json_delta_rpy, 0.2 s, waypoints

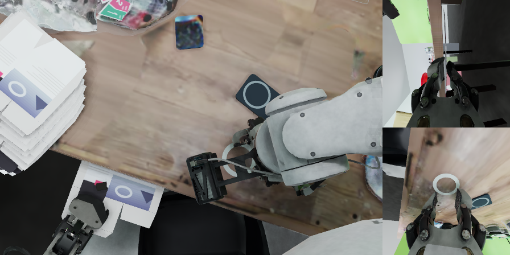R 221 -16 13, -1 0 -100, 97 26 -1, 44. L 147 237 -30, 82 -56 -13, -14 4 -99, 1. Camera 151 208 834, 14 -15 -98, -2 -99 15

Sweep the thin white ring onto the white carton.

{"right": {"position": {"x": -2.9, "y": 13.7, "z": -1.0}, "rotation": {"roll": 0.1, "pitch": 0.3, "yaw": -0.2}, "grip": 0.37}, "left": {"position": {"x": -0.1, "y": 0.2, "z": -0.2}, "grip": 0.00}}
